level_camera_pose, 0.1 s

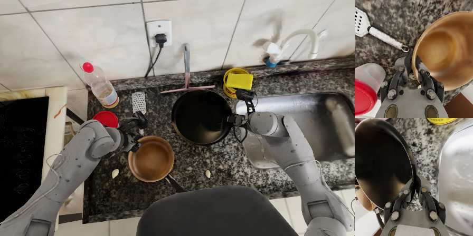R 223 856 330, -38 83 41, 91 41 3, 6. L -158 855 226, 37 91 19, 63 -10 -77, 6. Camera 908, 0 93 37, 100 0 0
R556714332462583541591541503006 L461714306537591519563490423006

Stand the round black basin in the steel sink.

R557707332460582541590543503000 L461708308538591517563488423000
